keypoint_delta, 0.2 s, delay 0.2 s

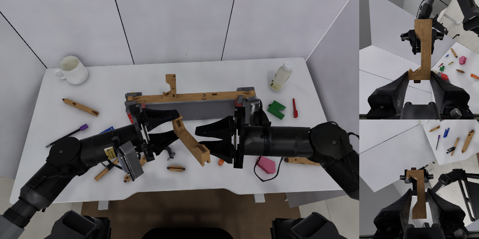R 40 431 170, -98 18 11, 11 89 -44, 35. L -19 446 207, 94 3 34, 12 90 -42, 48. Camera 834, -2 90 44, 100 2 0

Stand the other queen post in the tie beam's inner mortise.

R483507501502504500500496503 L500500500495462518505539482
